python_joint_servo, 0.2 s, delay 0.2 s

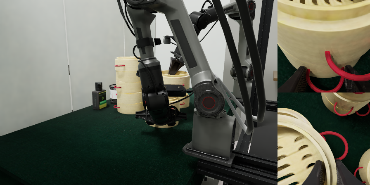R joints 62 96 -71 -20 53 40, 234 2 184, 38 16 -91, 50 -86 6, 14. L joints 9 118 -10 69 -61 13, 197 156 32, 33 -76 -56, -91 -41 1, 43. Camera -106 773 289, 53 -82 -22, -84 -54 0
right.servo_j([1.083, 1.670, -1.244, -0.341, 0.929, 0.701])
right.gripper.move(0.014)
left.servo_j([0.150, 2.062, -0.183, 1.205, -1.064, 0.229])
left.gripper.move(0.043)

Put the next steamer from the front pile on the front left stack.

right.servo_j([1.175, 1.731, -1.319, -0.421, 0.979, 0.776])
right.gripper.move(0.000)
left.servo_j([0.144, 2.057, -0.181, 1.192, -1.051, 0.237])
left.gripper.move(0.000)
